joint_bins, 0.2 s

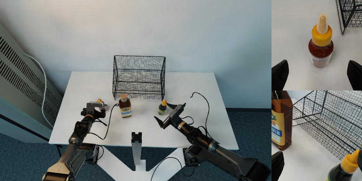R joints 39 44 -9 9 -14 -23, 203 -120 191, 72 62 -31, 69 -69 21, 100. L joints -4 48 -15 -6 13 3, 239 280 134, 75 -3 -66, -6 -100 -2, 79. Camera -166 18 1010, 53 2 -85, 2 -100 -1

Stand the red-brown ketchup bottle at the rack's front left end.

147 171 112 121 93 144 255 128 137 124 121 127 135 198
